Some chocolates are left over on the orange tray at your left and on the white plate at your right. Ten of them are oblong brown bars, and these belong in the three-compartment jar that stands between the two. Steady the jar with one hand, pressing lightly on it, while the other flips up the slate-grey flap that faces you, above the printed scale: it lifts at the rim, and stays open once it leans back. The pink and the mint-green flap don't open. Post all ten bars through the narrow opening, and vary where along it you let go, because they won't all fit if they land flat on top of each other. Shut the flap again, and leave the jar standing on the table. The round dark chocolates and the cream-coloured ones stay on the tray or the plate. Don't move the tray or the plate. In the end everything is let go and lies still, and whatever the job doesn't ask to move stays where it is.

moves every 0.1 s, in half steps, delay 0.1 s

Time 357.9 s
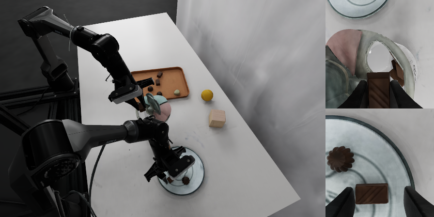C555 R507665285525590463423496437045 L480630338539588474408535482019

R509526505 L497524503
R506512506 L497518503
R506502506 L497516503
R506500506 L495516502
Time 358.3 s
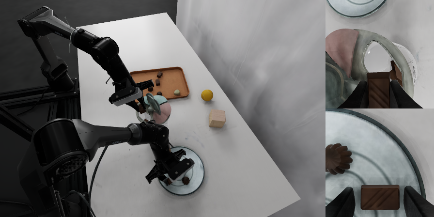C555 R507668285525590463422496437045 L480631338540588474408536481019

R506500506 L495516502
R506500506 L495516502
R504500506504498499480 L497512503501500504514
R503500503503498499480 L497508501501500503512
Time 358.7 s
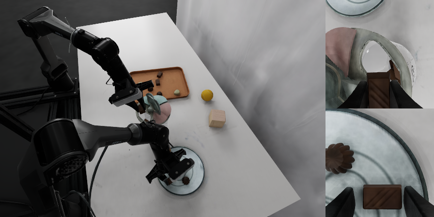C555 R508668286526590464422497437036 L479632339539588474408535481022

R501500503503498499489 L499506502499500502508
R501500503502500501492 L499506502
R499500502500500500492 L500506500
R500500500500500500492
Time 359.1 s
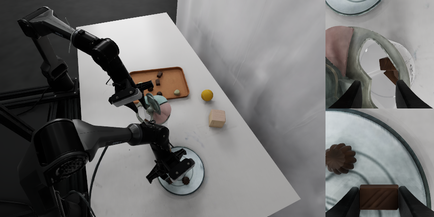C555 R508668286526590465422498437034 L479632339538589475408535481030

R499482504502498501490 L494488504
R499466504502496501490 L487472508
R495448509502482505490 L471468524499488504500
R490436511501470509490 L455464539495476507500
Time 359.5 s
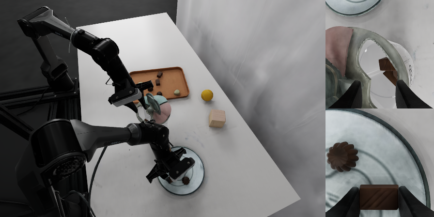C555 R507665286527591467425498434034 L478631339538589474408534481030

R485430518500460511490 L451478557492464510523
R481430523502454511490 L453494568494458511523
R477432530502452511490 L470508579494456511512
R473434535503450510490 L484514581493456508500
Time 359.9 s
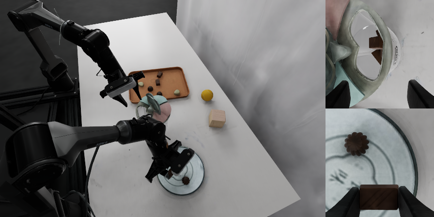C555 R505655289528593475443495418034 L470630348537590479412527461052

R469436540501450509490 L503516584492456506500
R468438544502450507490 L512514580492456504500
R465440547502448505490 L522514577490456503500
R465442547502448505490 L525514574491458501500
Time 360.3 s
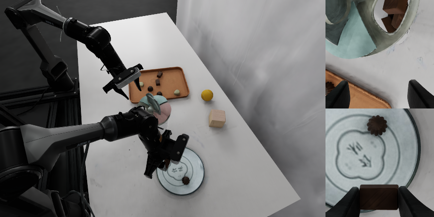C555 R500647295529594485469494405034 L470634361537591484423521440052

R464442549501448503490 L529516576491458501500
R464442549501448503490 L529518574491458501500
R464442549502448501490 L532524573490456503500
R464444549503448499490 L531530570490456503500
